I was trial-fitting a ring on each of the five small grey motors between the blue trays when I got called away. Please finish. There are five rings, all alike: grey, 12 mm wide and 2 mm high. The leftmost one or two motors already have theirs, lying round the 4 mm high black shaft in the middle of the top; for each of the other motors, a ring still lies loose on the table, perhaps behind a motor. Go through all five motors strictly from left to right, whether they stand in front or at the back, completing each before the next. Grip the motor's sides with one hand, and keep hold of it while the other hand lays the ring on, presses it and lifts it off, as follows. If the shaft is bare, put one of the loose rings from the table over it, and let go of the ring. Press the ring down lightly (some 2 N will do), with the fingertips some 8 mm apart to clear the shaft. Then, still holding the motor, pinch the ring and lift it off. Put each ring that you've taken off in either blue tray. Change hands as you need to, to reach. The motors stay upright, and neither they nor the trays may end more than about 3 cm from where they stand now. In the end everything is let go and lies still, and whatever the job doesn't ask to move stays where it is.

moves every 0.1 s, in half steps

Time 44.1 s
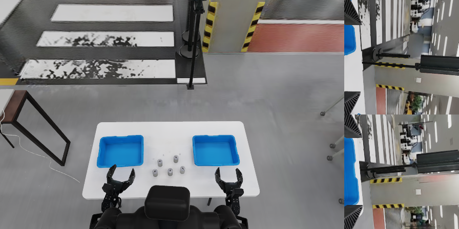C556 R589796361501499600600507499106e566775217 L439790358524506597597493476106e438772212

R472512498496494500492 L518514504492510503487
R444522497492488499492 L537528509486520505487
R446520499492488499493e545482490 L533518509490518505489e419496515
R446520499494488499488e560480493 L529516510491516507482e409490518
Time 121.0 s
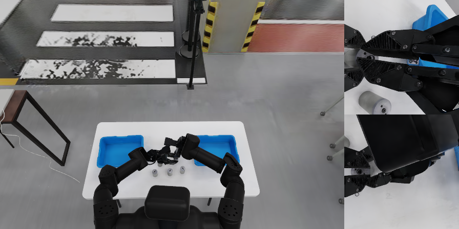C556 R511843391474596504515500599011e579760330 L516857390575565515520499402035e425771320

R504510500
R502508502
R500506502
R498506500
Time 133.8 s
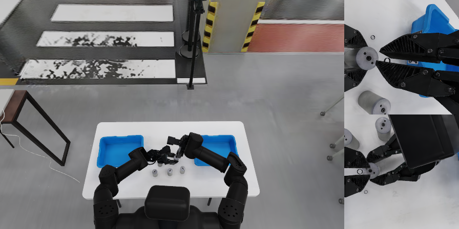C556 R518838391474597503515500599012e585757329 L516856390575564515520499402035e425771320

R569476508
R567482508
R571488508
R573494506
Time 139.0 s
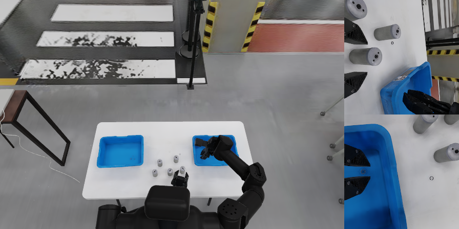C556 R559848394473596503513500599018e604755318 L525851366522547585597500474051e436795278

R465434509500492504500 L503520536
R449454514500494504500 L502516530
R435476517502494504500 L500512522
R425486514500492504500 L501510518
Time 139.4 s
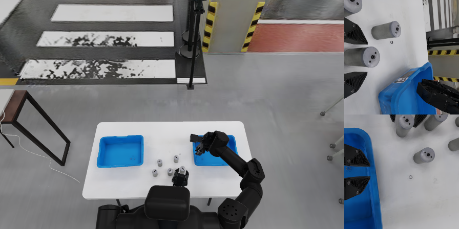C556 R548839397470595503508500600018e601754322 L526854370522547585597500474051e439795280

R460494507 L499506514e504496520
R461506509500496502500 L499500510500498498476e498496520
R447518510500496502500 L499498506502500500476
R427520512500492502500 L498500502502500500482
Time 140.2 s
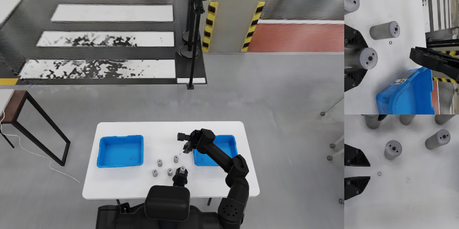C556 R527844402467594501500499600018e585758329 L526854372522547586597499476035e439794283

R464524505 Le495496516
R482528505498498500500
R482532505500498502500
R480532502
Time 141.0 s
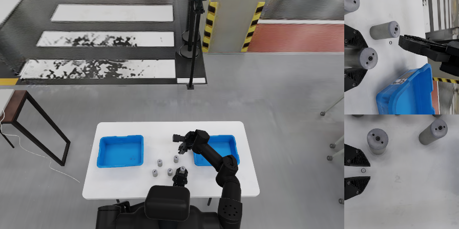C556 R520853404466594500498499600018e574761331 L526854372522547586597499476035e438794285

R502520496 Le495496516
R500514496
R500514496
R500518496
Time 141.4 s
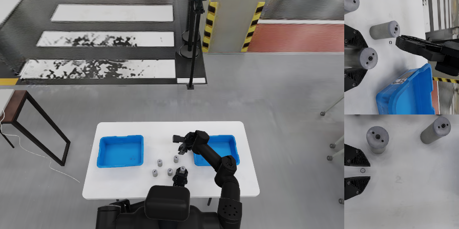C556 R520855404466594500498499600018e572761331 L526854372522547586597499475035e438793286

R502516496
R500510496
R500504496
R500504496
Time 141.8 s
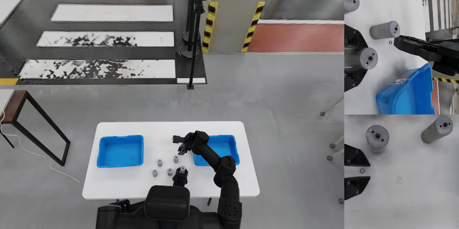C556 R520856404466594500498499600018e572762331 L526854372522547586597499475035e438793286

R500504496
R502506496
R502506498
R502504498
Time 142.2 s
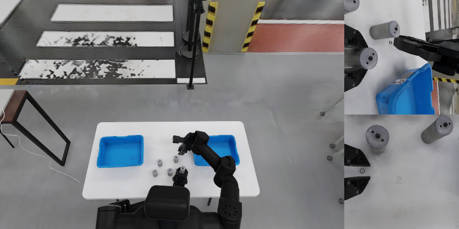C556 R520857404466594500498499600018e572762331 L526854372522547586597499475035e438793286

R502504496
R500504496
R502504498
R504504498
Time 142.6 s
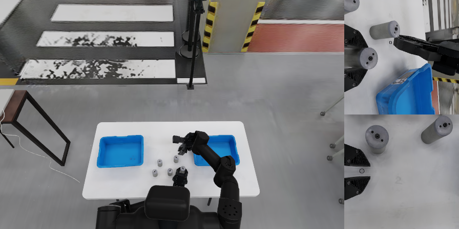C556 R520857404466594500498499600018e572762331 L526854372522547586597499475035e438793286

R502504498
R502504496
R502504496
R502504498
R504504498
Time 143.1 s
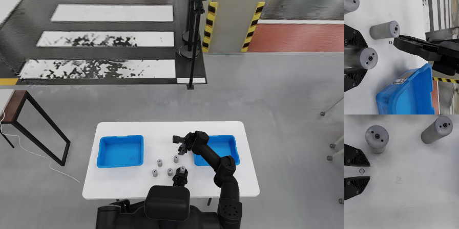C556 R520857404466594500498499600018e572762331 L526854372522547586597499475035e438793286

R502504498
R500504498
R502504498
R500502496
hold
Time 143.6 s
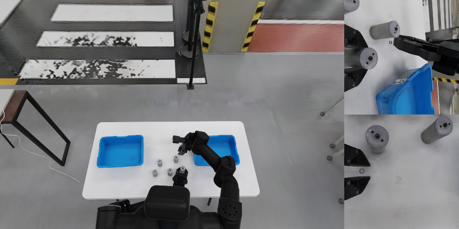C556 R520857404466594500498499600018e572762331 L526854372522547586597499475035e438793286

R502504498
R504504498
R504504498
R502504498
R502504498
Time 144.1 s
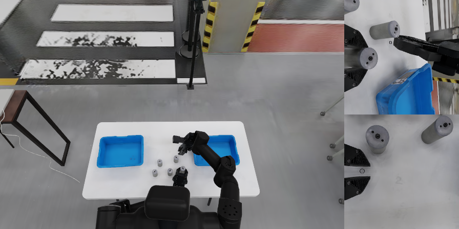C556 R520857404466594500498499600018e571762331 L526854372522547586597499475035e438793286

R502504498
R500502498
R500502498
R498510496
R496516496
R496516496
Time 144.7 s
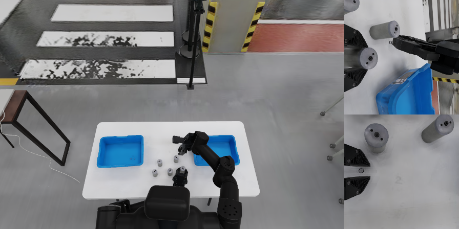C556 R520858404466594500498499600018e570762331 L526854372522547586597499475035e438793286

R500516496
R502518496
R500514496
R500512496
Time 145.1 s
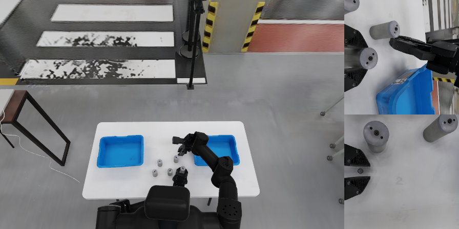C556 R520860404466594500498499600018e568762331 L526854372522547586597499475035e438793286

R500512498
R502510498
R502508496
R500506496
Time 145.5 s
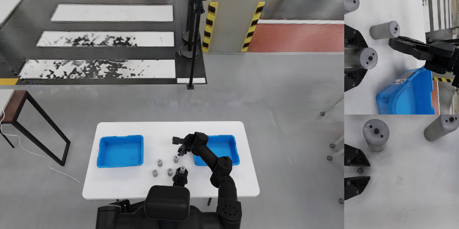C556 R520861404466594500498499600018e567762331 L526854372522547586597499475035e438793286

R500506496
R500504496498498500490
R500504496498498500490
R500504498500500500493
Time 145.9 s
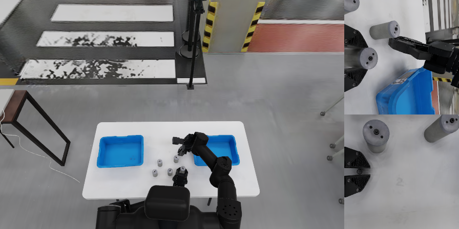C556 R520862404466594499498500600011e566762331 L526854372522547586597499475035e438793286

hold
hold
R502504498
R502504498
hold
R502502498
R502502498
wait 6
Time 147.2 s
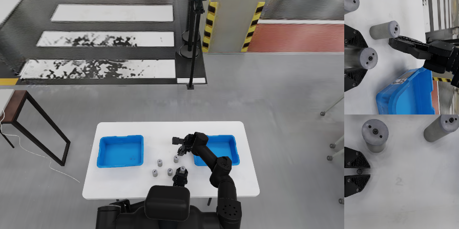C556 R519862404465594499498500600011e568762331 L526854372522547586597499475035e438793286

R502470500
R502440500
R497414482
R493400462
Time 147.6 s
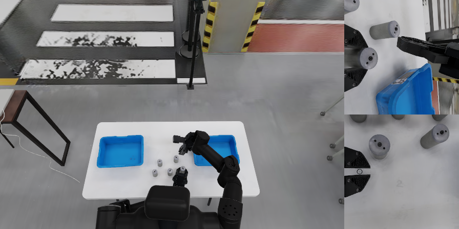C556 R521850401467594499499501600011e578761329 L526854372522547586597499475035e438793286

R496424446
R495450438
R499466436
R501470436
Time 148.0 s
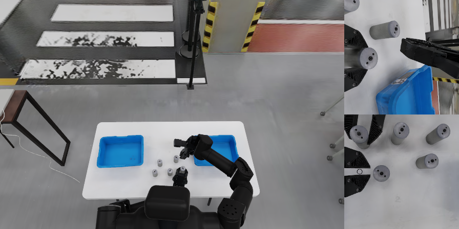C556 R522841388466594499498500600011e592760324 L526854372522547586597499475035e438793286

R500478434
R501484438
R497488462
R498492472
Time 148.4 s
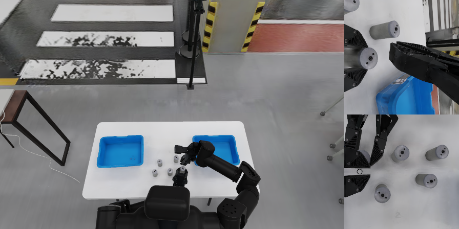C556 R523839377466594499498500600011e599760318 L526854372522547586597499475035e438793286

R500496472
R502498472
R498496478
R499500486e505512486
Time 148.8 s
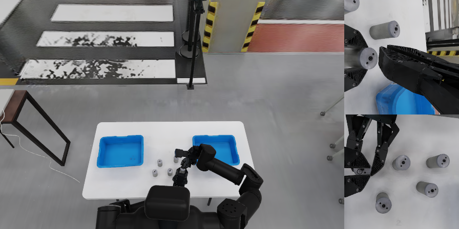C556 R524840372466594499498500600011e602761316 L526854372522547586597499475035e438793286

R497504490e501512488
R497506492
R498504496
R500506500
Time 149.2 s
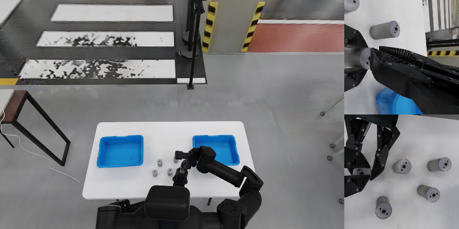C556 R524842369466594499498500600011e602763314 L526854372522547586597499475035e438793286

R498508502
R498506504
R498500504
R496498504
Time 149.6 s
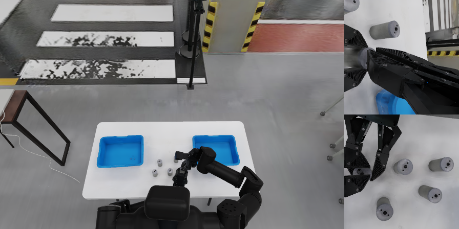C556 R524843369466594499498500600011e602763313 L526854372522547586597499475035e438793286

R496496504
R496496504
R496496504
R496496504
R496496504
R496498504
R496498504
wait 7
R498504504
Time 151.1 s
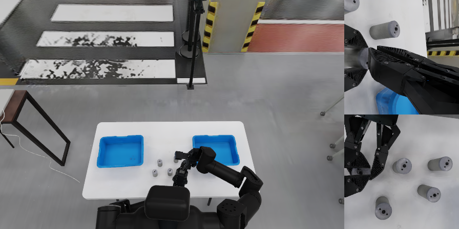C556 R523843370466594499498500600011e602763314 L526854372522547586597499475035e438793286

R499510506
R500510504
R500510500
R500508496
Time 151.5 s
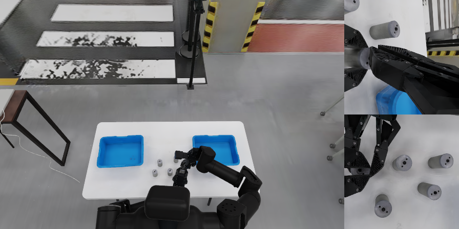C556 R523844371466594500498500600011e601764314 L526854372522547586597499475035e438793286

R500508496
R502508496
R502508496
R500506496
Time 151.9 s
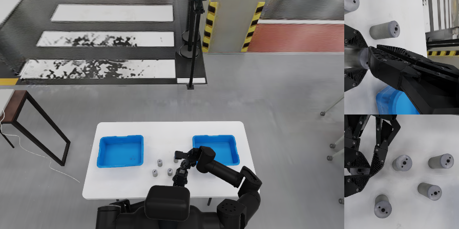C556 R523844371465594500498500600011e601764314 L526854372522547586597499475035e438793286

R500506496
R502506496
R502506496
R500506496
R500506496
R502506496
R502506496
R501504494
R501504492
R501504492
R501504490
R503504490
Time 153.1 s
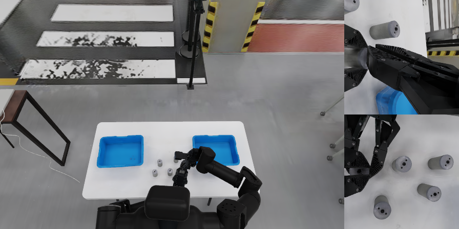C556 R523845371465594500497499600011e601764314 L526854372522547586597499475035e438793286

R503504492
R503504494
R502504496
R502504498
R502504500
R502504500
R502504500
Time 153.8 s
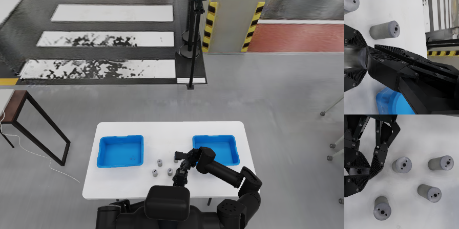C556 R523845370465594499497500600011e601764313 L526854372522547586597499475035e438793286

R502504498
R502504498
R502504498
R502504498
R502504500
R502504500
R504502500
R504502502
R504502502
R504502502
R504502504
R506502503
R504502504
R502502500
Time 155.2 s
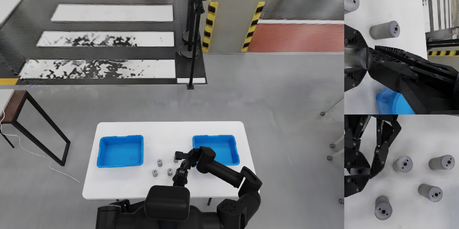C556 R523845371465594499498500600011e601764313 L526854372522547586597499475035e438793286

hold
R500502500
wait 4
R502500500500500500508
R502500500500500500508
R500498498500500500506
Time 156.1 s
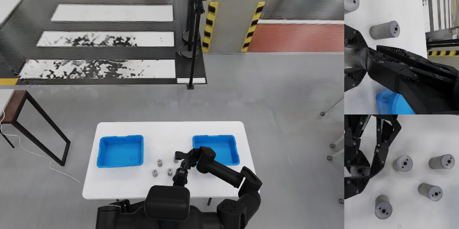C556 R523845371465594500498500600017e601764313 L526854372522547586597499475035e438793286

R500494498
R498490498
R498488500
R500488502
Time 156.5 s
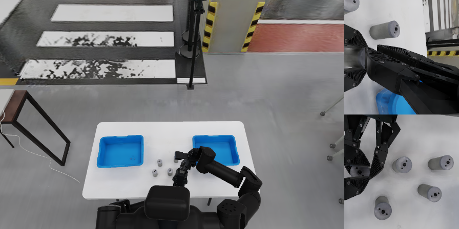C556 R523844370466594499498500600018e601764314 L526854372522547586597499475035e438793286

R500490502
R500494502500500500491
R498496502500500500491
R498500502500500500494
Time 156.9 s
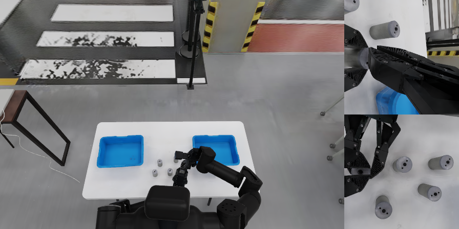C556 R523844371466594499498500600010e602763314 L526854372522547586597499475035e438793286

R498502500
R498504500
R498504500
R498504498
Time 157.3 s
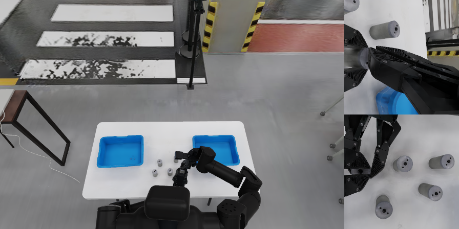C556 R524844371466594499498500600010e601764314 L526854372522547586597499475035e438793286

R498504500
R498504500
hold
hold
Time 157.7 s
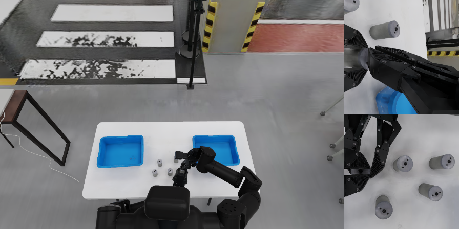C556 R524845371466594499498500600010e601764314 L526854372522547586597499475035e438793286

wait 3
R498498498
R498494498
R498494498500498500510
R498494500500498500510
R500500502500500500507
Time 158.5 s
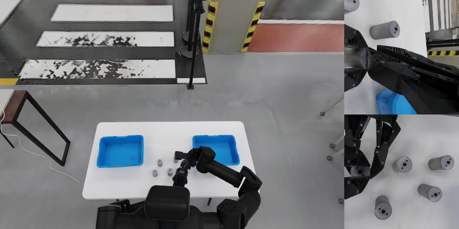C556 R523844371466594499498500600017e601764314 L526854372522547586597499475035e438793286

R500502502
R500504500
R498504498
R496502500
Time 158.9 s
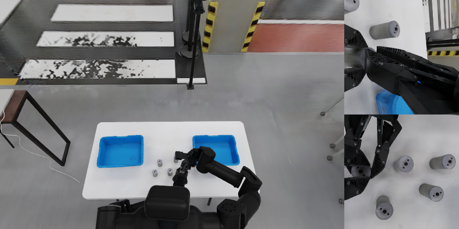C556 R524845371466594499498500600018e601764314 L526854372522547586597499475035e438793286

R496502500
hold
hold
R498500498500498500489
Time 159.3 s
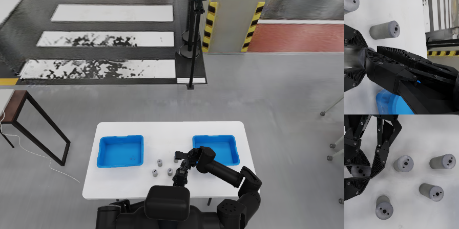C556 R524845371466594499498500600018e601764314 L526854372522547586597499475035e438793286

R496500498500498502489
R496500500502498502492
R498500502
hold
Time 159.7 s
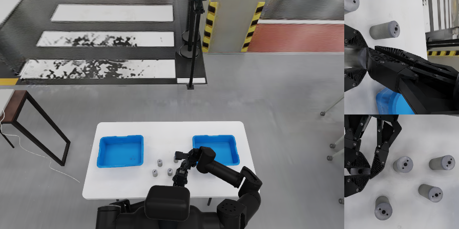C556 R524845371466594499497500600011e602764313 L526854372522547586597499475035e438793286

hold
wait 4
R511472507
R521446512
R517452515
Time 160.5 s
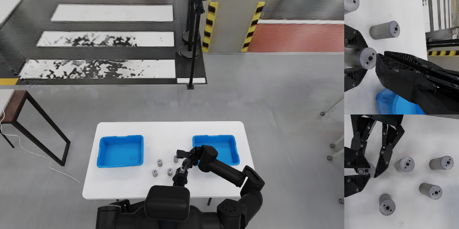C556 R526840372466594499497500600011e604761313 L526854372522547586597499475035e438793286

R530474524
R550488528
R568486541
R544488526
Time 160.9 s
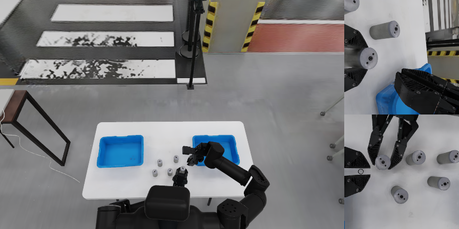C556 R536837377466594499497500600011e608758313 L526854372522547586597499475035e438793287

R542496527
R551504530 Le497496512
R570506540 Le497496514
R544502526
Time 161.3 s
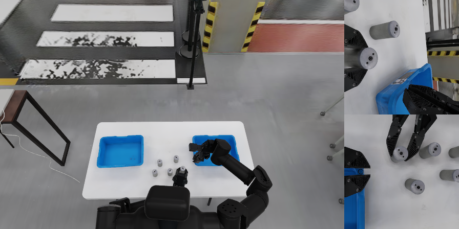C556 R546839382466594499497500600011e609756312 L526854372522547586597499475035e437793288

R542508527 L500500500500500500517
R549516530 L500500500500500500517
R563522535 L500500500500500500514
R540512523 L500502500500500500506
